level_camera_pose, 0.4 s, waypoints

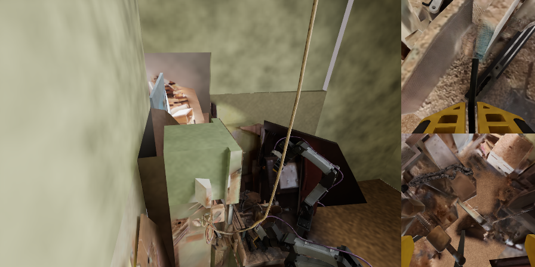R 558 819 1114, -41 86 29, 56 -1 83, 93. L 333 1078 711, -47 72 51, 72 -3 70, 5. Camera 1201, 0 44 90, 100 0 0
R639705528459586529556499583093 L583770428453572551572497570005

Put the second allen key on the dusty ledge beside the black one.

L553754423439549562575512565000
